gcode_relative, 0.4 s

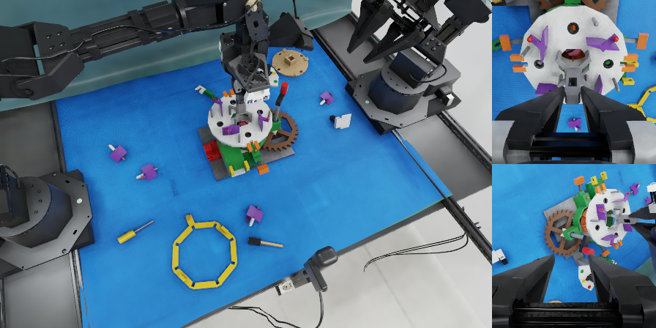R -34 -230 298, -8 58 -81, 39 77 51, 36. L 33 -18 197, 0 1 -100, -100 3 0, 16. Camera -331 135 646, 42 -20 -89, -39 -92 2

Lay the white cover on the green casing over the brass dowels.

T1 G91 G1 X0.0 Y0.0 Z0.0 A0.0 B0.0 C0.0 S37.4
T2 G91 G1 X0.9 Y-8.3 Z-14.8 A0.0 B0.0 C0.0 S0.0
